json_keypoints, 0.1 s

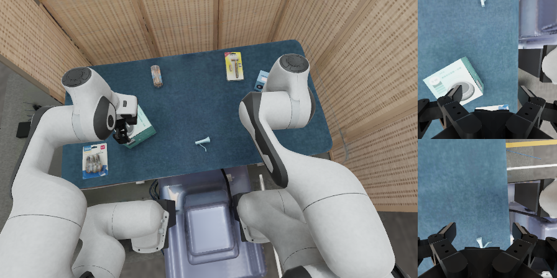R 318 -257 311, -3 1 -100, -100 3 3, 85. L 322 249 310, -4 -1 -100, -100 1 4, 85. Camera 20 -35 1074, 30 -2 -95, -8 -100 -1
{"right": {"points": [322.1, -258.2, 431.3, 370.4, -258.8, 309.6, 265.6, -255.3, 313.2]}, "left": {"points": [327.2, 250.4, 429.7, 269.9, 249.2, 311.9, 374.8, 248.4, 307.7]}}

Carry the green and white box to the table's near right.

{"right": {"points": [329.0, -240.6, 423.4, 377.2, -239.2, 301.6, 272.4, -237.5, 305.4]}, "left": {"points": [331.2, 267.0, 414.7, 274.9, 261.3, 296.5, 379.8, 264.8, 293.1]}}
